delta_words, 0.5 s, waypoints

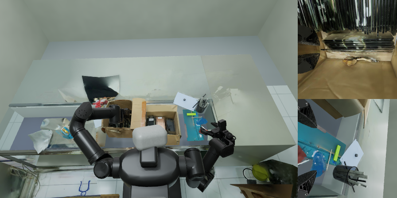R 410 1230 573, -34 58 74, 92 5 39, 92. L -192 1297 709, 20 89 41, 0 -42 91, 16. Camera 1376, -2 83 56, 100 3 0

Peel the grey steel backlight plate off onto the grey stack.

L right 4 down 19 away 18 tipright 1 open 1
